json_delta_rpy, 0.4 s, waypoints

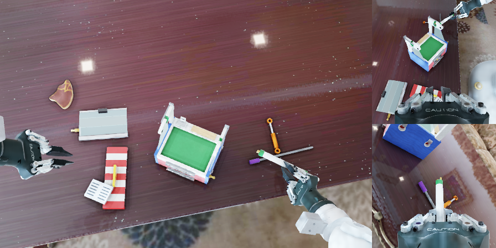R 429 -280 53, 81 14 -56, 55 -48 68, 15. L 473 233 301, 4 -57 -82, -100 -8 0, 16. Camera 183 38 1148, 35 -7 -93, -19 -98 0

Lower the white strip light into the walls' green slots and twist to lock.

{"right": {"position": {"x": 39.8, "y": 87.3, "z": 141.2}, "rotation": {"roll": -1.4, "pitch": 0.3, "yaw": 2.1}, "grip": 0.00}, "left": {"position": {"x": -0.1, "y": -0.2, "z": 0.1}, "rotation": {"roll": 0.0, "pitch": 0.0, "yaw": -0.1}}}
